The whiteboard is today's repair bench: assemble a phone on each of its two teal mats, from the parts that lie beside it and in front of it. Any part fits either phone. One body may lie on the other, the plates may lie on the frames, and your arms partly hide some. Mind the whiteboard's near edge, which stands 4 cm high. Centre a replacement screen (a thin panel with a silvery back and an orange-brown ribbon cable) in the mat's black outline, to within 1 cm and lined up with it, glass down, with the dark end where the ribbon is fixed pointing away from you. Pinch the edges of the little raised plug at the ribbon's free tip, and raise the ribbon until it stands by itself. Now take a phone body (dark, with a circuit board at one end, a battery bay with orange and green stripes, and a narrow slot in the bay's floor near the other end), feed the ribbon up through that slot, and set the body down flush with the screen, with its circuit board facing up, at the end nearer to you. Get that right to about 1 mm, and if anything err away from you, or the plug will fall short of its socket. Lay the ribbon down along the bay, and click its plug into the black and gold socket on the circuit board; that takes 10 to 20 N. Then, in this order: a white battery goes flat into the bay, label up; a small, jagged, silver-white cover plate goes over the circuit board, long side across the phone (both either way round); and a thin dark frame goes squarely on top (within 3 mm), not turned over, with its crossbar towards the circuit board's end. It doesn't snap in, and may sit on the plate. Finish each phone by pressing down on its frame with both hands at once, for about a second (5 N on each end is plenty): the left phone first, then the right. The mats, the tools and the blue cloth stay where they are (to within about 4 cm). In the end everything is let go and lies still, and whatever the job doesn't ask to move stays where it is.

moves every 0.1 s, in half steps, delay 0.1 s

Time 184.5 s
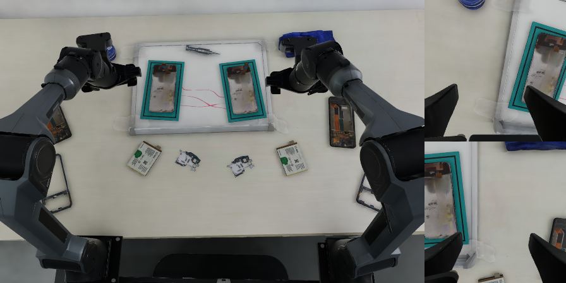C571 R553692353501597523600498503086 L433691358496596526599500515085

R573514463493508500500 L417510473494486498500
R573514463493508500500 L418510472495484497500
R573514463493506503500 L418510472495486497500
R573516463493506503500 L418510472495486497500
R573516463493508503500 L418510472494486498500
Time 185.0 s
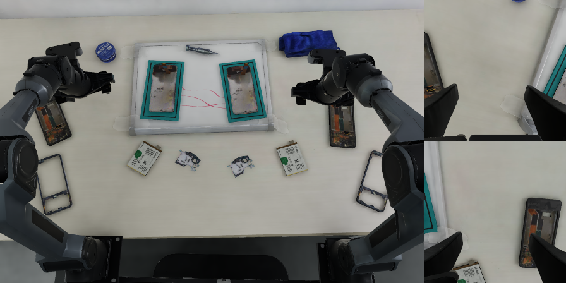C571 R569694345502598518600498497086 L416693352494598521597500526085

R570516464493508503500 L420510473494486498500
R571516462493508503500 L419512470494486498500
R570516464493506500500 L421512468494486498500
R565514465493506500500 L428514468492486497500
R546510477494504501500 L448510477493490496500
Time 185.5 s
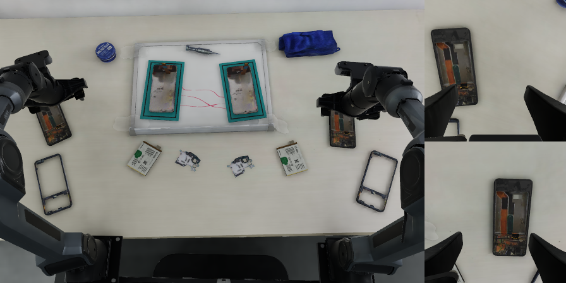C571 R584697337503599513600498492086 L399695347492598518593501536085

R523506486 L459512479493492496500
R509504494 L465514480493494496500
R500504496 L466512483493494496500
R499504497 L470512483493494496500
L475510487495496497500
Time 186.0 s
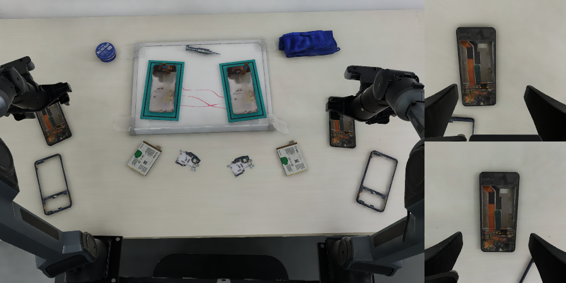C571 R588698335503599512600498491086 L390696344491598516591501541085

L479508489495496497500
L482508491495498497500
L482508491495498497500
L482508491495496497500
L484506492495496497500
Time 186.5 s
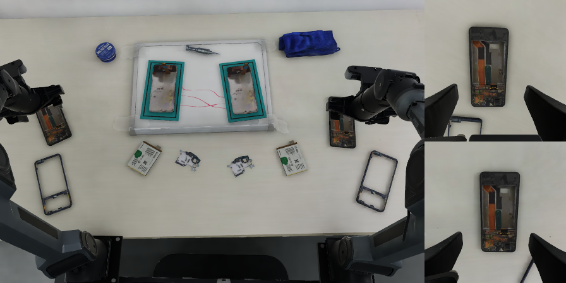C571 R588698335502599512600499490086 L386697342491598515590502544085

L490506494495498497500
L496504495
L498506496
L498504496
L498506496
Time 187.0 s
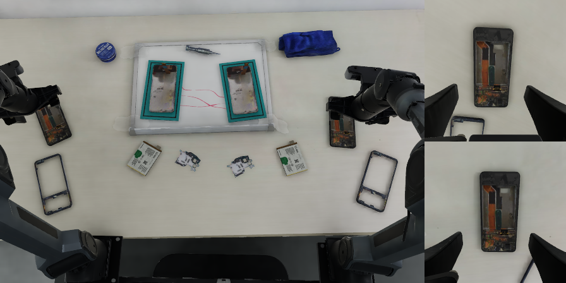C571 R588698335502599512600499490086 L384697342491599514589502545085

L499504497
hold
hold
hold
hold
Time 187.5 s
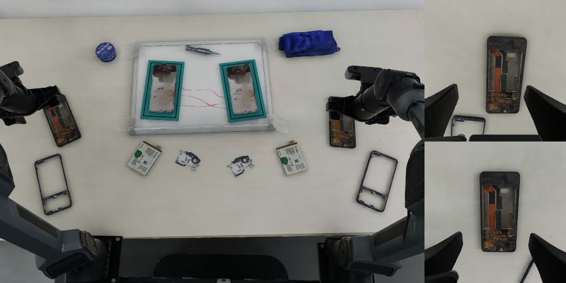C571 R588698335502599512600499490086 L384697341492599512590501545085

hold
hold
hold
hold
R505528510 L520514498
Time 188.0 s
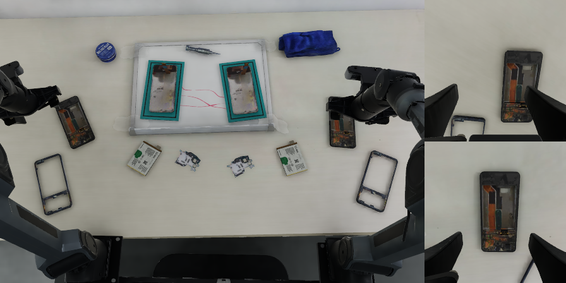C571 R588698335502599512600499490086 L384697341492599512589501545085

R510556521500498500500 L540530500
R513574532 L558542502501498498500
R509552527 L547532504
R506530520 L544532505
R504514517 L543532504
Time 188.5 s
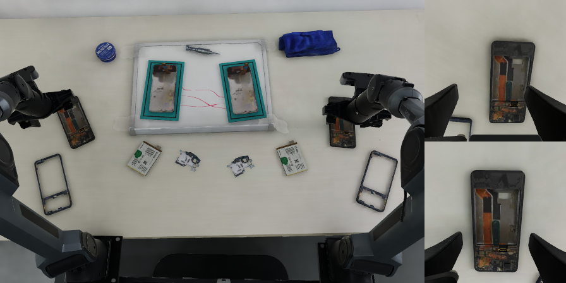C571 R590709337502600509600499491086 L392702341494599512589500545085

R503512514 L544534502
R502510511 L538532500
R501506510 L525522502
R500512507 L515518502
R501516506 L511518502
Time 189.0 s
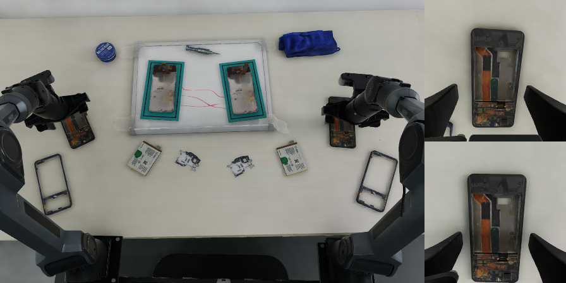C571 R590712339502599511600499491086 L399708341494599512589500546085

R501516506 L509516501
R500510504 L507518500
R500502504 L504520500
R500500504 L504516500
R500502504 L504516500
